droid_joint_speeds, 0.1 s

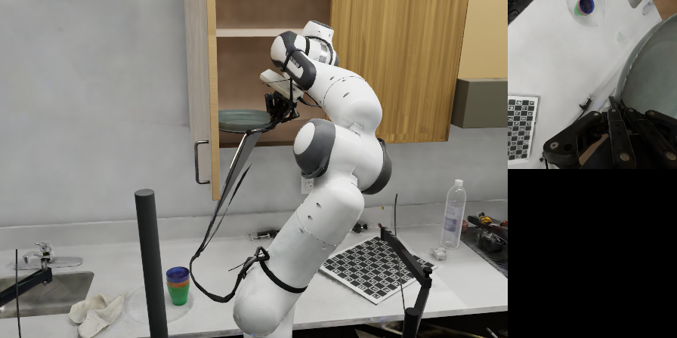R joints 53 -33 -62 -91 -10 95 46, 495 -223 588, 38 25 -89, 75 48 46, 5. Camera -786 341 907, 88 -35 -32, -36 -93 0

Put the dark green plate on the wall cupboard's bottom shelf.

[0.33, 0.22, -0.38, 0.12, 0.10, 0.14, 0.14, 1.00]
